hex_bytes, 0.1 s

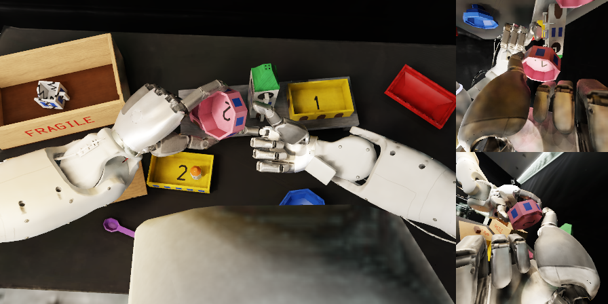R 20 617 242, -80 -60 3, 60 -79 11, 89, tips -68 -38 200, -69 -145 201, -28 -75 100, -8 -78 93, 10 -86 82. L -25 600 256, 78 53 34, 15 -68 72, 82, tips -58 51 198, -59 148 198, -26 77 97, -6 79 93, 13 86 84. Camera 783, 0 96 30, 100 0 0

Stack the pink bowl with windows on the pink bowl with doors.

86B81C78C8E590F71907580080080080080080080080080080080080080080080081E7F780784E81A80B9D7800800800800800800800800800800800800800800800
